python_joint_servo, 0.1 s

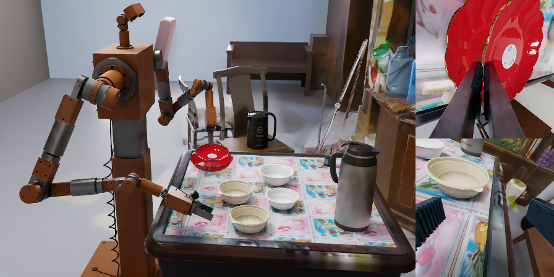R joints 68 -70 -85 -118 12 30 -8, 376 -391 86, 92 0 -40, 12 -95 28, 88. L joints -90 -64 108 -139 -52 100 -58, 319 283 97, 9 -52 -85, 15 -84 53, 2. Camera 518 -1777 871, -10 93 -34, 99 10 0
right.servo_j([1.188, -1.223, -1.476, -2.063, 0.205, 0.521, -0.137])
right.gripper.move(0.088)
left.servo_j([-1.569, -1.109, 1.877, -2.426, -0.906, 1.747, -1.008])
left.gripper.move(0.002)

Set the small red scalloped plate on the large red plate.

left.servo_j([-1.526, -1.117, 1.874, -2.390, -0.876, 1.698, -0.945])
left.gripper.move(0.000)
